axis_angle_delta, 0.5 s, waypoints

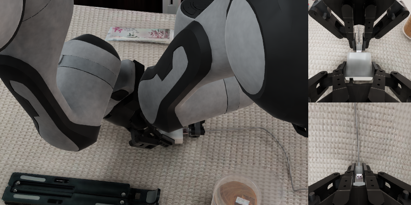R 453 -82 30, 0 -2 -100, -99 -11 0, 13. L 446 -25 20, 7 -72 -69, -99 -11 0, 45. Camera -92 -59 868, 58 6 -81, 11 -99 0

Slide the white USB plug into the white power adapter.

right position: -0.1 0.7 0.2; rotation: -0.81 -0.55 -0.19 0.1; gripper: 0.0
left rotation: 0.98 -0.19 0.06 0.1; gripper: 0.6
